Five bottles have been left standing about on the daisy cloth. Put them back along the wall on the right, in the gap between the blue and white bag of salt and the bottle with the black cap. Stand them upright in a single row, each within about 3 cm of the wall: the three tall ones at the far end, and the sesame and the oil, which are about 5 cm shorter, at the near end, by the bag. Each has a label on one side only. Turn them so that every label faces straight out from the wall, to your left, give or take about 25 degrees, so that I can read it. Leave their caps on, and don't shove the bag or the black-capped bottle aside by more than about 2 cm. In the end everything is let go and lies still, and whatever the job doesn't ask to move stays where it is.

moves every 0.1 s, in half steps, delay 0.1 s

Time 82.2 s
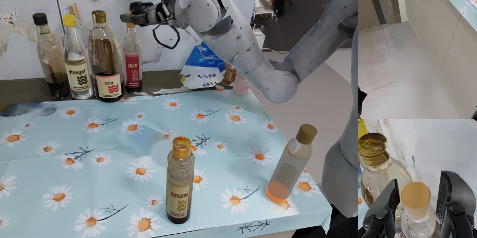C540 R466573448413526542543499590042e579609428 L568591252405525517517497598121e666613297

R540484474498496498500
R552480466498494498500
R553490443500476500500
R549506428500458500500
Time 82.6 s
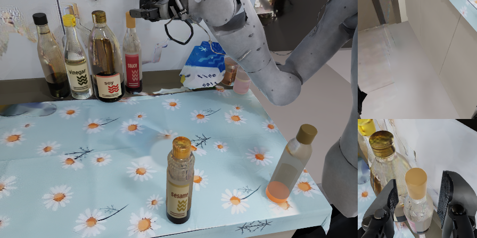C540 R474567442411525538539499592044e582611426 L568591252405525517517497598121e666613297

R549522422500448500500e564538503
R551524420502444502500e564536509
R557528417500444500500
R561526417500444500500
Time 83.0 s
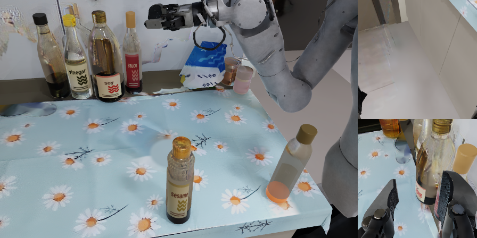C540 R484568424402522501501499600044e592617428 L568591252405525517517497598121e666613297

R565524417500444500500
R569524415500444500500
R577524413500444500500
R581526409502444500500e538514544
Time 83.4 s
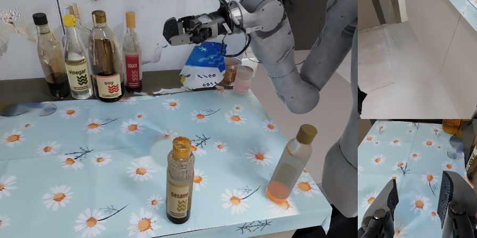C540 R498570405410519460459500591044e602621433 L568591252405525517517497598121e666613297

R587524415502444500500e532510552
R595522415502442500500
R599520421500444500500
R603518423500444500500e515500556
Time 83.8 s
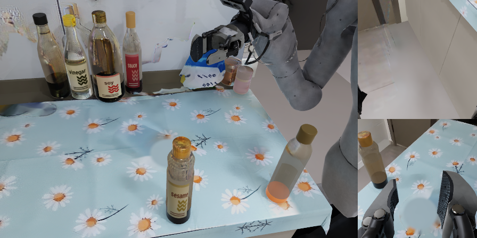C540 R517572386434516426425499566044e607623441 L568591252405525517517497598121e666613297

R607516425500442498500e503496566
R609518427502440500500
R611518427502442500500
R613516427500442500500e476488542
